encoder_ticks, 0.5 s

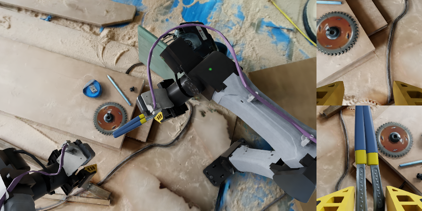R joints 5 80 74 -67 -38 -70, 271 -85 206, 17 63 -76, 98 -19 6, 29. L joints 8 93 77 -78 37 95, 283 150 177, 4 -60 -80, -100 -8 1, 48. Camera 149 -9 770, 22 -16 -96, -61 -79 -1
2103,2958,2885,1281,1616,1256,29,2138,3103,2924,1164,2471,3124,48

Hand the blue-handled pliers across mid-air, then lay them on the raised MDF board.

2147,3034,2864,1370,1608,1294,18,2056,3153,3014,1134,2516,3112,48
